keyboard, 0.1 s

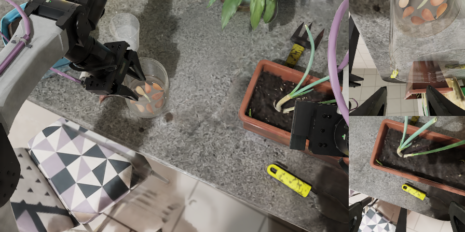R 235 553 176, 3 90 44, 99 1 -10, 90. L -76 705 302, 59 80 -15, 31 -4 95, 39. Camera 854, 0 95 32, 100 0 0

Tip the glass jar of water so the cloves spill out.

L> x1
